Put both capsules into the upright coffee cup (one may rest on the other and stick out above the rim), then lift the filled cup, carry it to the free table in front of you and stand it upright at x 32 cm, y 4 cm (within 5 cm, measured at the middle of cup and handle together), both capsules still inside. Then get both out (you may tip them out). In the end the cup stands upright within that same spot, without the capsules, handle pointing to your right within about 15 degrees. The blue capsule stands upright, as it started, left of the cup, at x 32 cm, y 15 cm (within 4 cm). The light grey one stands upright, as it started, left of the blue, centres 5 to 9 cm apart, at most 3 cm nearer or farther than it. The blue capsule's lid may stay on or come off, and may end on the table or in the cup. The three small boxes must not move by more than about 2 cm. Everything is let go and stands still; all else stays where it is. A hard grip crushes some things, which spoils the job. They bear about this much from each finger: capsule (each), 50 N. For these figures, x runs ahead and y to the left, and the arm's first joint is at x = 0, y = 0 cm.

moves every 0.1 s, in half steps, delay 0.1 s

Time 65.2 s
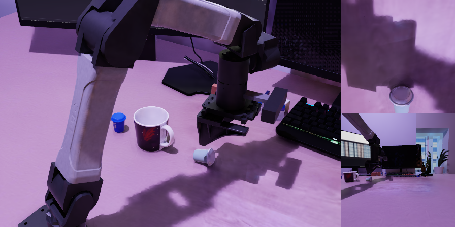C533 R519637437500600503456502410051

R501578502503494515500
R487564502503496515500
R481550501503496515500
R477542499501496516500
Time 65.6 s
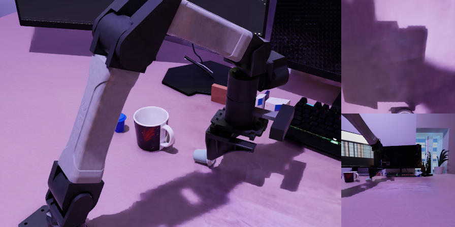C533 R521644437499600503457502410051

R480536499501496516493
R479534497501496516493
R480534499501496516500
R480532499501498516500
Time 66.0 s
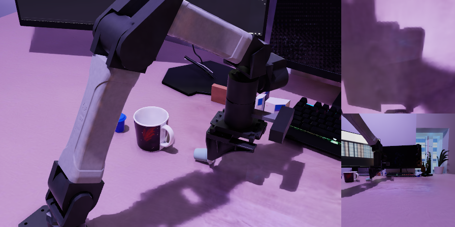C533 R521644437499600503457502410045

R480532499501498516500
R482528498501498512500
R487516499502498506500
R496504501502498503493
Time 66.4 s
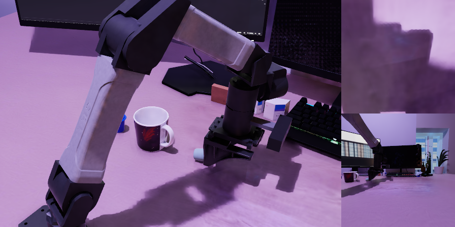C533 R518648436493600503458499409044

R501500502503500501493
R503500501502500499487
R503500501499500498487
R501500502499500498487
